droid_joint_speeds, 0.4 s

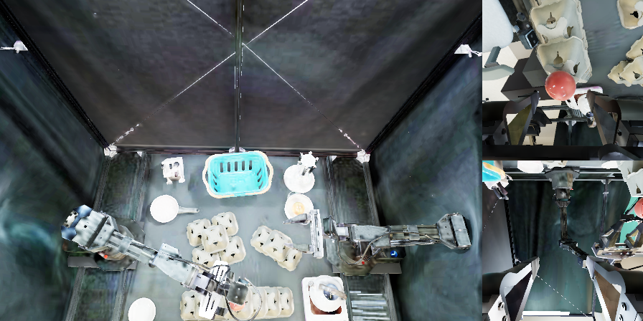R joints -1 -54 68 0 -13 1, -3 -168 287, 0 100 -4, -100 0 0, 61. L joints -22 7 -10 -1 63 -9, -192 12 261, -19 -46 -87, 96 -25 -8, 61. Camera -223 -3 1254, 44 -1 -90, 2 -100 2

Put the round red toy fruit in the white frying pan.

[0.00, 0.00, 0.00, 0.00, 0.00, 0.00, 0.00, 0.00, 0.87, -1.29, -0.01, 1.06, -0.08, 0.00]
